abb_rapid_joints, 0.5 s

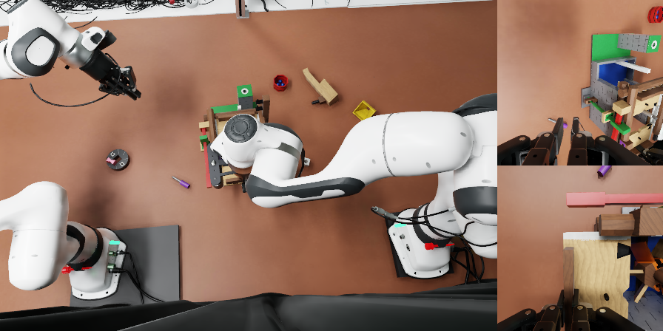R joints 99 13 -26 -118 6 130 -25, 161 29 186, 0 0 -100, 100 8 0, 11. L joints -91 -45 75 -134 12 118 -27, 428 351 272, -20 -50 -84, 6 -86 50, 15. Camera -165 28 1171, 35 -1 -94, -6 -100 -1
T_ROB_R: MoveAbsJ [99.2,12.9,-26.1,-118.1,6.3,129.7,-24.9], vmax, fine, tool0;
T_ROB_R: g_MoveTo 11.0;
T_ROB_L: MoveAbsJ [-90.9,-44.8,75.4,-134.4,12.0,118.1,-26.9], vmax, fine, tool0;
T_ROB_L: g_MoveTo 14.8;

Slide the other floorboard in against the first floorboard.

T_ROB_R: MoveAbsJ [96.6,14.7,-26.6,-115.7,7.3,129.0,-28.3], vmax, fine, tool0;
T_ROB_R: g_MoveTo 0.3;
T_ROB_L: g_MoveTo 15.2;
